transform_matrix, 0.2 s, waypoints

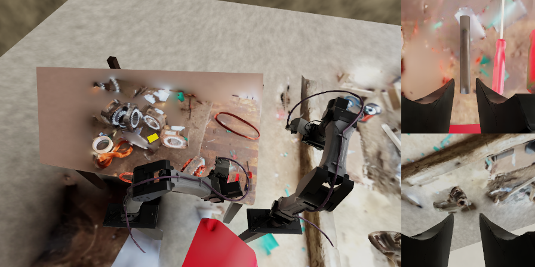R 263 -472 223, 23 -11 -97, 89 -38 25, 35. L 152 -61 22, 70 -11 -71, -16 -99 -1, 28. Camera -182 15 982, 53 1 -85, 3 -100 1
right matrix: 0.394 0.891 0.226 0.263 0.919 -0.380 -0.107 -0.472 -0.009 0.250 -0.968 0.223; gripper: 0.035
left matrix: 0.698 -0.158 0.699 0.152 -0.116 -0.987 -0.107 -0.061 0.707 -0.007 -0.707 0.022; gripper: 0.028

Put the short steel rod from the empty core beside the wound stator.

right matrix: 0.394 0.891 0.227 0.263 0.919 -0.379 -0.108 -0.472 -0.010 0.251 -0.968 0.223; gripper: 0.034
left matrix: 0.697 -0.158 0.700 0.153 -0.089 -0.987 -0.134 -0.065 0.712 0.031 -0.702 0.037
